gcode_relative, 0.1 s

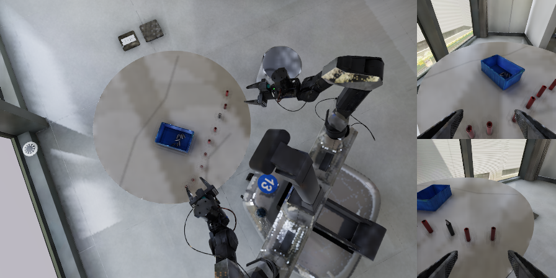R 359 -245 533, 75 28 -60, 35 -94 0, 59. L 356 185 564, 73 -30 -61, -39 -92 0, 59. Camera 313 165 1508, 9 -16 -98, -86 -51 0

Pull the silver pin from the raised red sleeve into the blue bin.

T1 G91 G1 X-4.0 Y0.8 Z4.1 A0.0 B0.0 C0.0 S60.1
T2 G91 G1 X-3.9 Y2.1 Z-0.3 A0.0 B0.0 C0.0 S60.1
